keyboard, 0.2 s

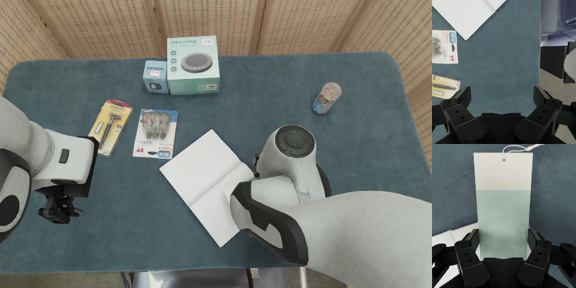R 141 797 195, 0 100 0, 37 0 -93, 65. L -263 571 132, 2 100 -3, -4 -2 -100, 85. Camera 873, 1 93 37, 100 -1 0

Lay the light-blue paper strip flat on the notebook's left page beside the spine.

R> a50 f4 w17 q7 x40
